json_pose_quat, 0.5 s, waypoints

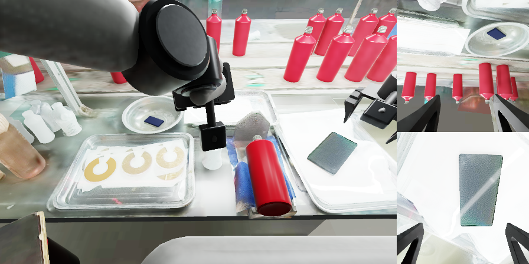R 406 -342 139, -1 0 -100, 76 65 0, 89. L 414 70 231, 69 17 -70, -24 97 -1, 54. Base. Camera 66 63 467, 71 0 -70, 0 -100 -1
{"right": {"position": [0.406, -0.342, 0.139], "rotation": [0.004, -0.421, -0.907, 0.000], "gripper": 0.089}, "left": {"position": [0.414, 0.070, 0.231], "rotation": [0.384, -0.111, 0.915, 0.044], "gripper": 0.054}, "base": [0.000, 0.000, 0.000]}

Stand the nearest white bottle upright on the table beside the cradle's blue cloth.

{"done": true}
